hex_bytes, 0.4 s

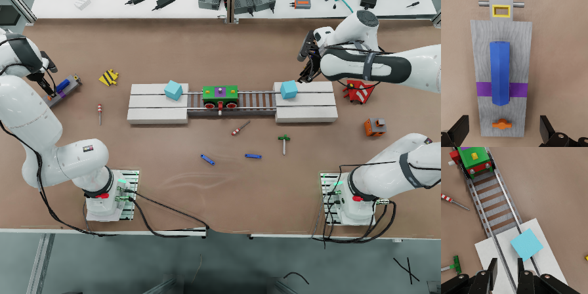R 320 906 655, -25 96 12, 40 -1 92, 29. L -861 1086 724, -6 100 -5, 65 0 -76, 87. Camera 1157, -2 93 36, 100 2 0

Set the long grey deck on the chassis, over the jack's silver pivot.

7FF8077F680D80A808AD38038027F98007F6800018
